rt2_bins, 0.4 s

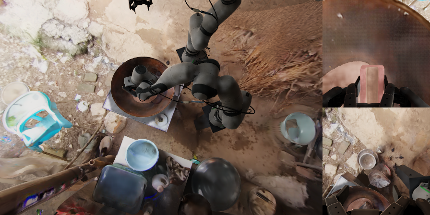R 306 -561 501, 0 0 -100, -99 11 0, 89. L 566 -155 186, 32 -1 -95, 58 -79 20, 47. Camera 493 289 1413, -7 -19 -98, -93 36 0

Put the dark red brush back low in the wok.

0 128 128 128 128 128 128 0 128 128 128 128 128 128 235
